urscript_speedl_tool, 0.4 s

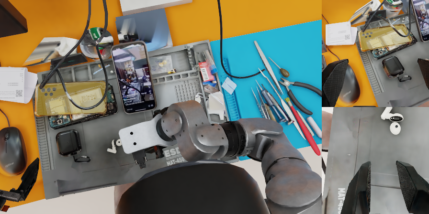R -37 656 37, -47 86 -18, -32 2 95, 29. L -261 525 3, 17 59 79, 98 -4 -18, 82. Camera 698, 0 98 18, 100 0 0

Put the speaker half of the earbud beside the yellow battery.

speedl(in_tool([0.033, 0.015, 0.021, 0.02, 0.03, -0.03]), a=5) # right
rq_move(164) # right
speedl(in_tool([0.000, 0.000, 0.000, 0.00, 0.00, 0.00]), a=5) # left
rq_move(0) # left
